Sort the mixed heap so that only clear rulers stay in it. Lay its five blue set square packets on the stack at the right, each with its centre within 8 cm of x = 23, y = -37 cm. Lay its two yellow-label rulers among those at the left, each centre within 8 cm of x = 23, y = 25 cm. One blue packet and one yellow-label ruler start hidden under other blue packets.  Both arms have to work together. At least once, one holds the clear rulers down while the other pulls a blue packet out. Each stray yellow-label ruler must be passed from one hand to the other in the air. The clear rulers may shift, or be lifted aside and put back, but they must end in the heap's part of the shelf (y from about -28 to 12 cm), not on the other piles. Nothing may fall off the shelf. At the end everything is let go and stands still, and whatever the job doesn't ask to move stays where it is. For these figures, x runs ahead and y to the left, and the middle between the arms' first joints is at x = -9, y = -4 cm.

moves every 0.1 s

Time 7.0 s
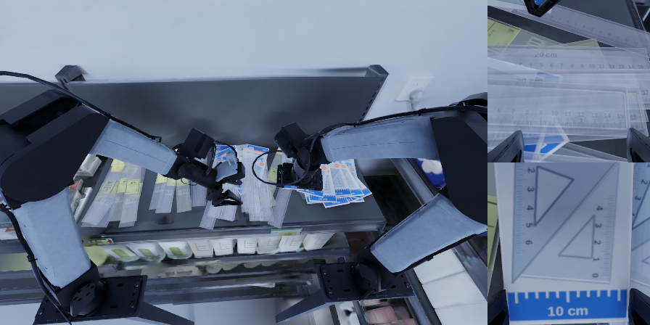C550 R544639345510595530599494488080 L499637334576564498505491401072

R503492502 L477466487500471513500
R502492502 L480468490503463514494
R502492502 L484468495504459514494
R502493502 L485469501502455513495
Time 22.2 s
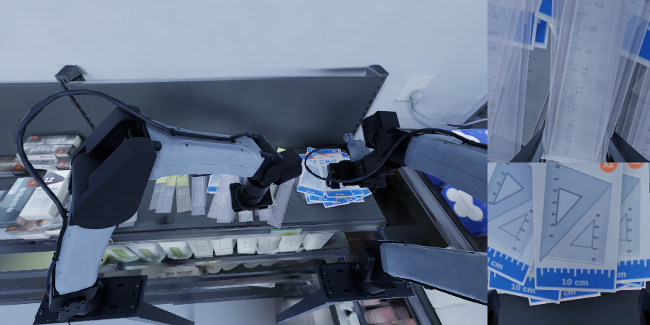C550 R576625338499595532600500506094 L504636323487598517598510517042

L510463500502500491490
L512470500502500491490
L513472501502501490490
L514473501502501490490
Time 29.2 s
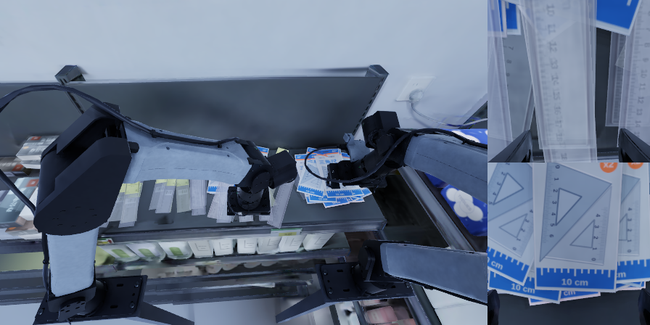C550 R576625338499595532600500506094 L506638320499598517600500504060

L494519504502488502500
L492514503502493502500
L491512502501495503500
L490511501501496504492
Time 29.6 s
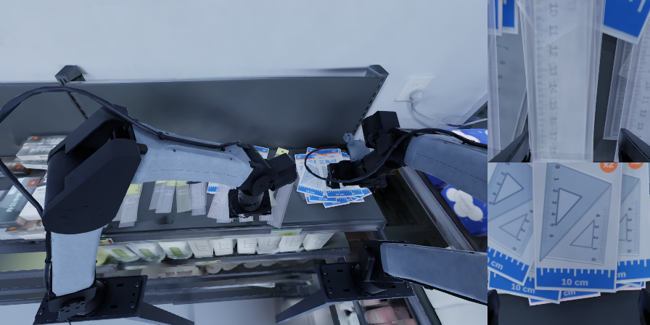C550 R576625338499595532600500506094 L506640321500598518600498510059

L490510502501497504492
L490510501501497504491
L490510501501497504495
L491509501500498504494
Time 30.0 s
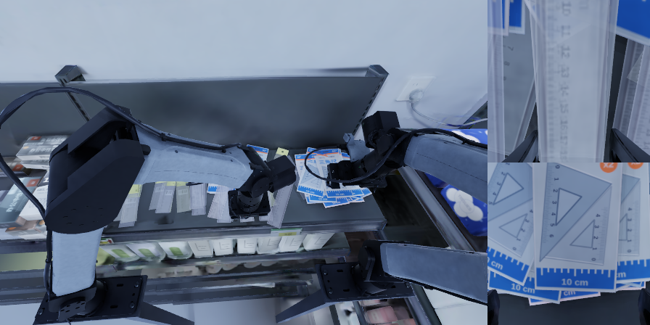C550 R576625338499595532600500506094 L505641321498598519599500511048

L494506501
L497502501
hold
hold
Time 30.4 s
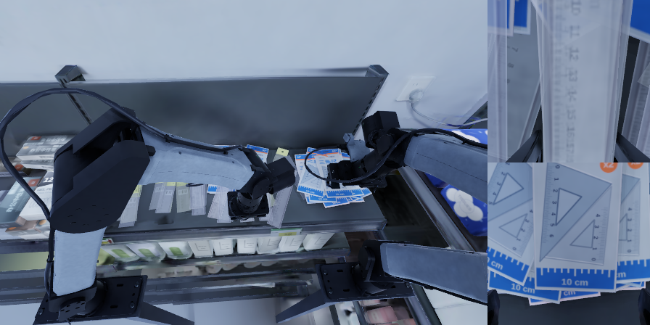C550 R576625338499595532600500506094 L504642321496598519599502512045

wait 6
L500499500500500500490
L500499500500500500490
L500497500500500500490
L500494500500500500491
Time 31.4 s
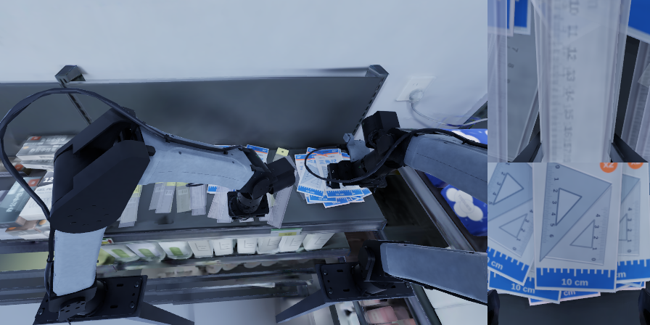C550 R576625338499595532600500506094 L504642321496598519599502512040

L499485499500500500490
L499476498500500500490
L497464495
L496454494
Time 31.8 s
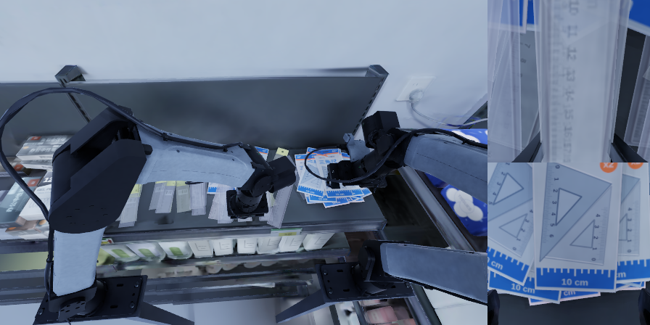C550 R576625338499595532600500506094 L503639320493598518599505512039

L496454495501500497490
L498458495502500496490
L500472496501500497490
L500482496
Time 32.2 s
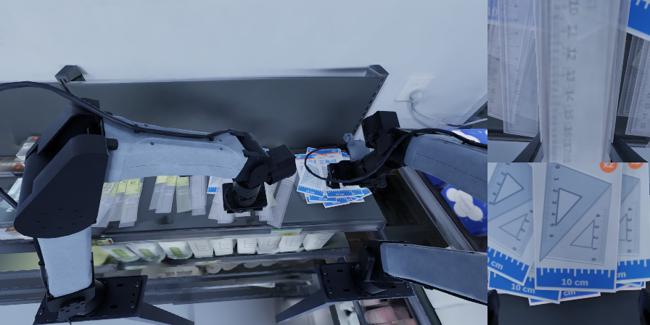C550 R576625338499595532600500506094 L501631319494598518599504512039

L502486497
L504487498501500497490
L505486499502500497490
L506486499502500496490
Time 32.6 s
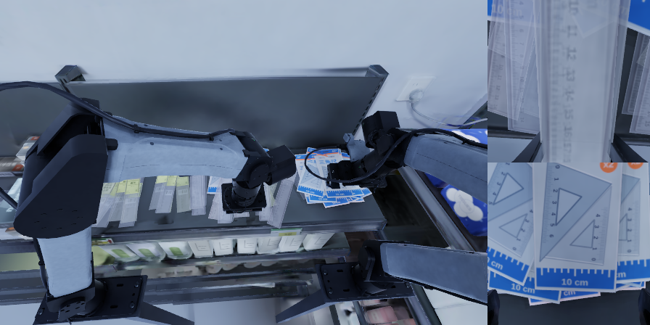C550 R576625338499595532600500506094 L501630319493598518599505512039

L505487500502500496490
L504490501501500497490
L502495501
hold
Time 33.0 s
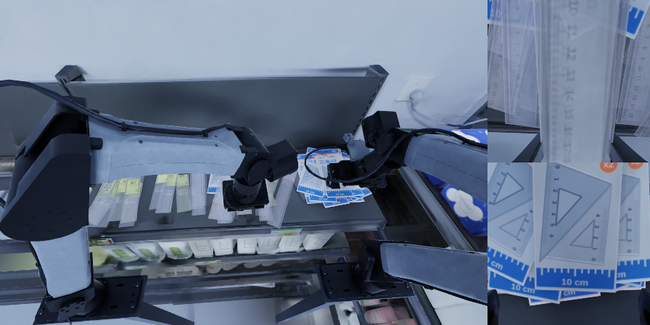C550 R576625338499595532600500506094 L502627319497598519599501512039

L499502500
L499502499
L499502500
L499502500
L500502500
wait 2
L500502500
L500502500
L491502500
L482502501
L460502501500499500490
L443498504501498499490
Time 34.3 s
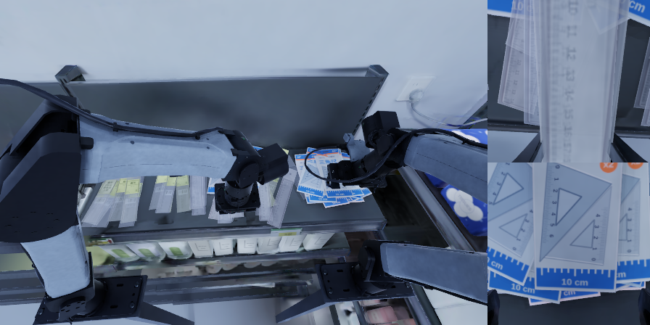C550 R576625338499595532600500506094 L494629318494598517599504513039

L434499507502498498490
L435504509502499497490
L450519508502501497490
L463530507502502498490
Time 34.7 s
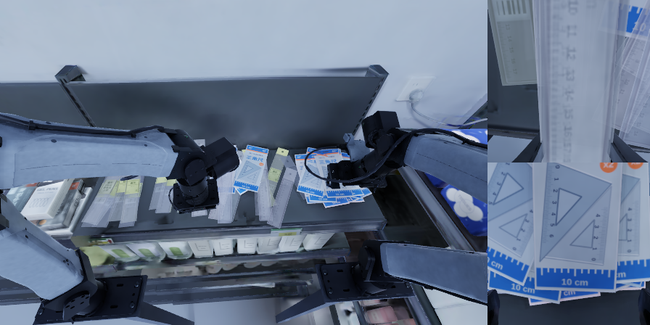C550 R576625338499595532600500506094 L471631319492598516598504519039

L484532506502503498490
L498529507503503497490
L506520508504503496490
L505517507503502497490
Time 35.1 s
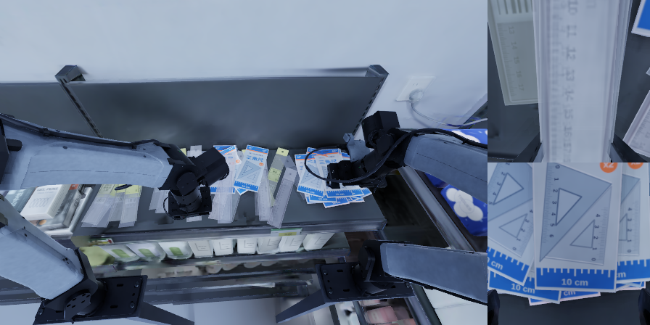C550 R576625338499595532600500506094 L468639319494598518598503518039

L502512504501502498516
L501508503501502499516
L500507502500501500512
L498507500
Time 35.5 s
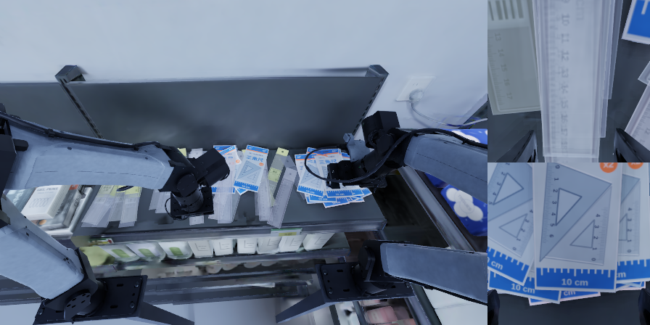C550 R576625338499595532600500506094 L470640320496598519599500517054

L497507499
L497507499
L497504499
L497500499
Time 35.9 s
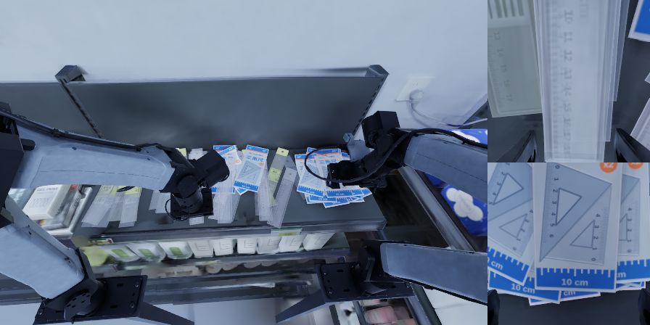C550 R576625338499595532600500506094 L469641320495598519599501517054

L499487500
L500477500
L512466503500504500500
L524459506501507500500
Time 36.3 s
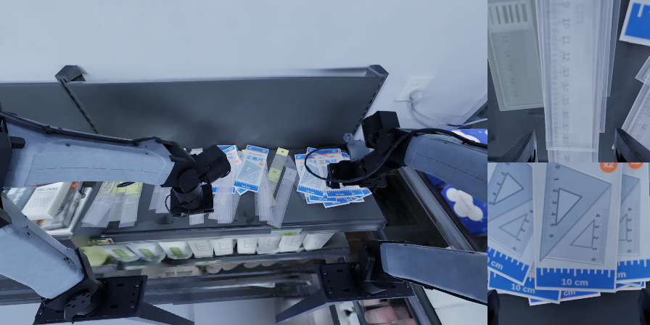C550 R576625338499595532600500506094 L471636321495598519599502516054

L542467508500513501500
L552481506499518504500
L544497502498517506500
L531502500498514507500
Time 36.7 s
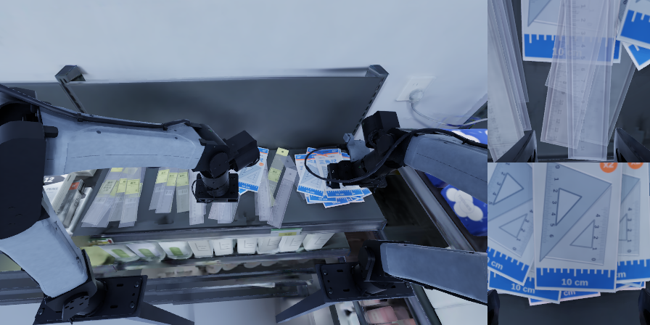C550 R576625338499595532600500506094 L487630325498598520600502501054

L513499498499509505500
L506496499500505503500
L501496498500503502500
L501496498
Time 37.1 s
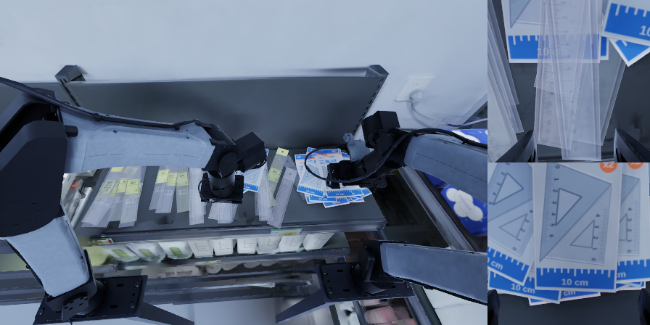C550 R576625338499595532600500506094 L489631325496598519600504496054

L502495499
L503496499
L503496499
L502498499
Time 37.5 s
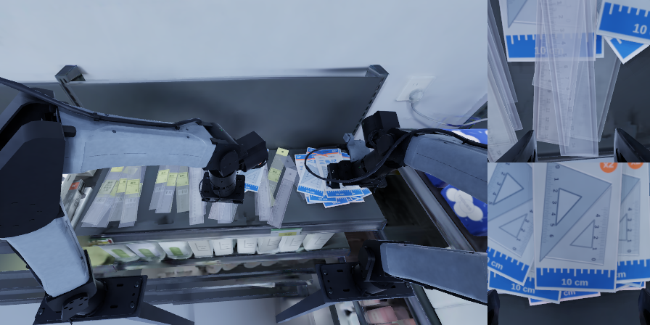C550 R576625338499595532600500506094 L490630325497598519600505495054

hold
hold
hold
hold
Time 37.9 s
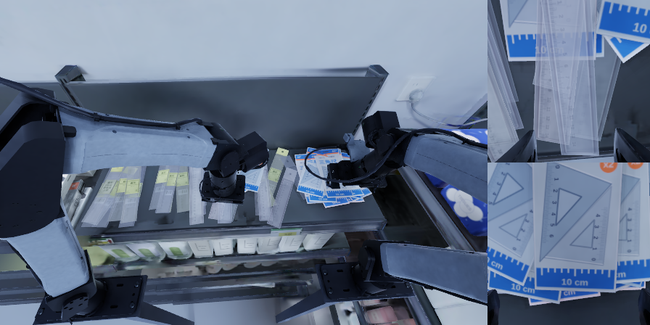C550 R576625338499595532600500506094 L489630325496598519600505495054

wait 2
L500504501
L500509500500498500500
L500519500500496500500
L499529499500494500500
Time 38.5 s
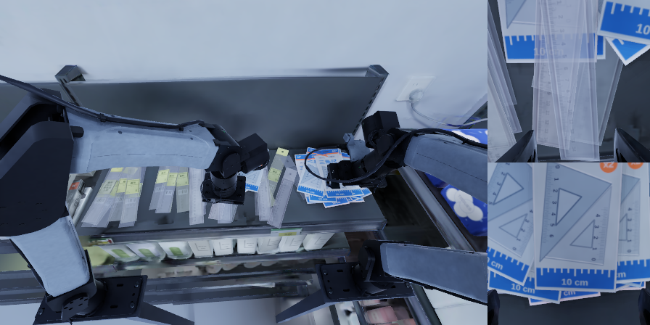C550 R576625338499595532600500506094 L489632325495598519600506495054

L499533498500494500500
L500532499501494499500
L502523500501495498500
L502517501502496497500
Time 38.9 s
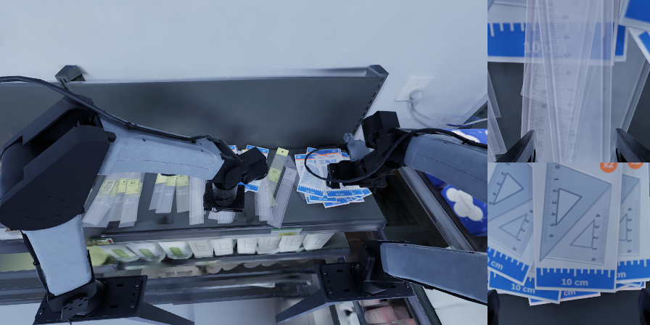C550 R576625338499595532600500506094 L489641324493598518600507499054

L501512501501497498500
L500510500501497499500
L499508499
L499508499
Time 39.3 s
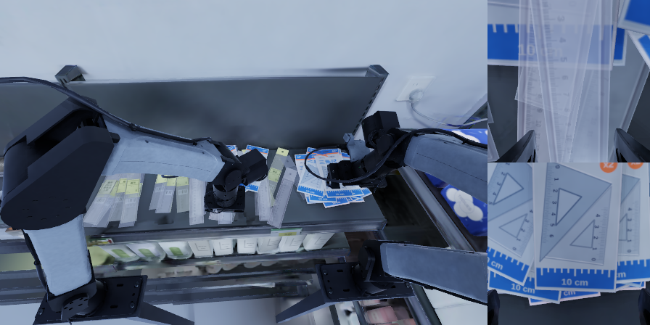C550 R576625338499595532600500506094 L489642325494598519600507500054

L499508499500498499493
L499509499500498499493
L498509499500498499490
L499509499499498499494
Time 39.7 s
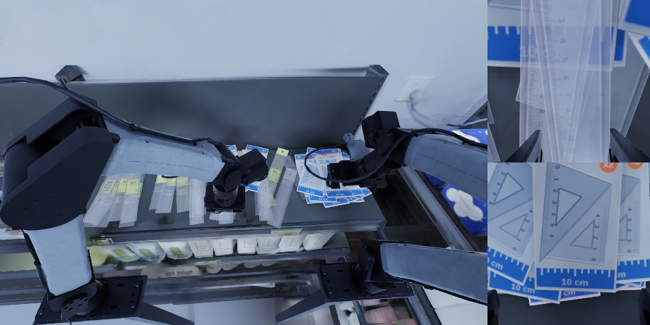C550 R576625338499595532600500506094 L489642325493598520600507500045

L499509498499498499490
L499509498499498499493
L500507498499499499491
L500506498499499498493
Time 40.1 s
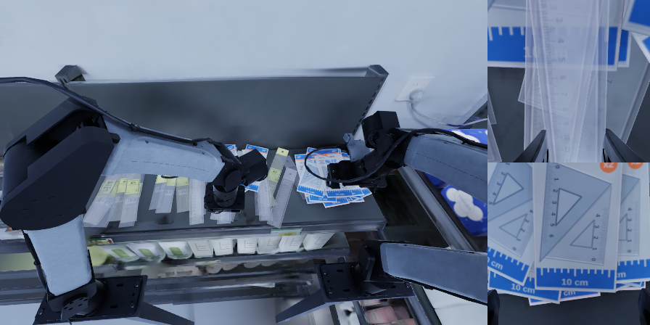C550 R576625338499595532600500506094 L489642325493598520600507501038

L500497498499499499492
L500490499498499499493
L497478499
L495467500
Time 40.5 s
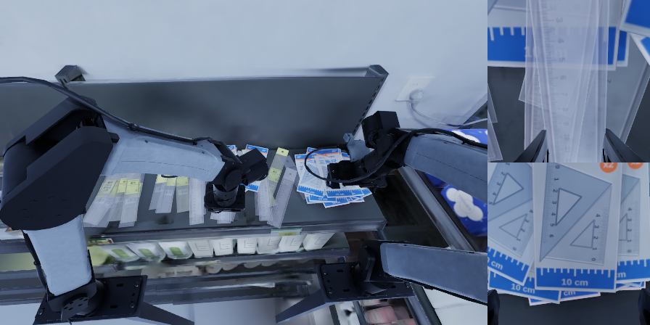C550 R576625338499595532600500506094 L489641325492598520600508501038

L494464500
L493464501
L494471501
L495479500
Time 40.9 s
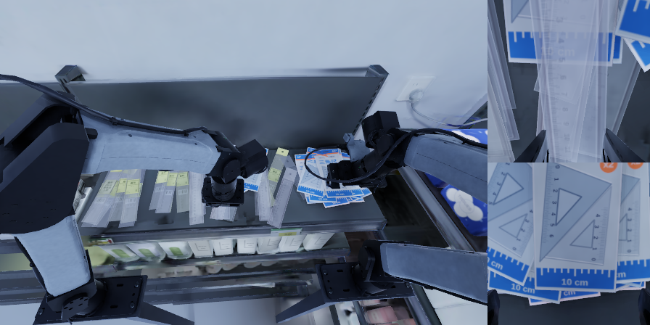C550 R576625338499595532600500506094 L488635325493598520600507501038

L497484500
L498485500
L499485501
L500486502501500497490
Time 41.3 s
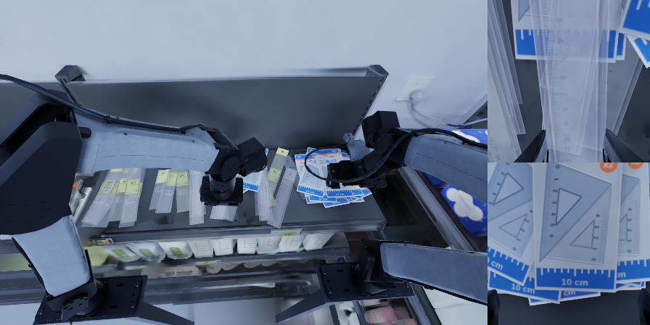C550 R576625338499595532600500506094 L487633325493598519600507501038

L500491501
L500496500
hold
L499502500
